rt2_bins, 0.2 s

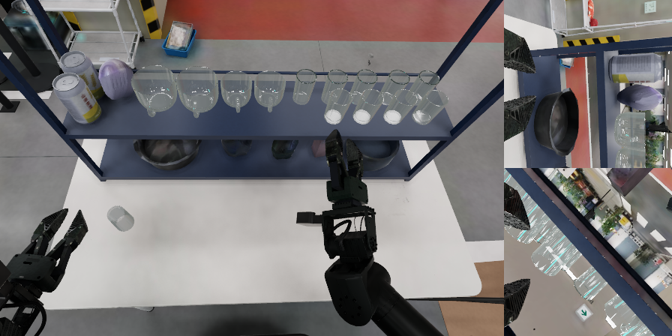R 550 -230 295, 99 -8 15, -4 74 68, 58. L 400 391 205, 96 -13 -26, -14 -99 0, 28. Camera 148 16 849, 49 -5 -87, -3 -100 3

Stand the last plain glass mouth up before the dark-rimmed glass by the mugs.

0 128 118 118 205 142 143 97 128 128 128 128 128 128 175
